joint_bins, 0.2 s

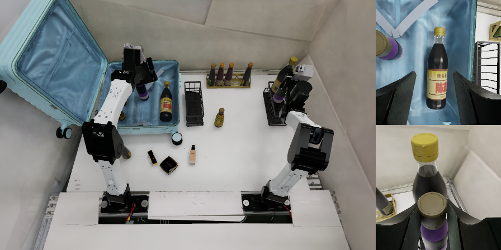R joints -16 101 61 42 -1 0, 522 -454 228, 97 -26 2, -26 -97 0, 34. L joints -10 111 109 -35 2 -20, 527 205 230, 77 -15 -62, 3 -96 28, 55. Camera -151 26 953, 50 0 -87, -1 -100 -1

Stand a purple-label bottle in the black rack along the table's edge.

128 128 128 127 128 128 0 125 163 156 137 132 120 147
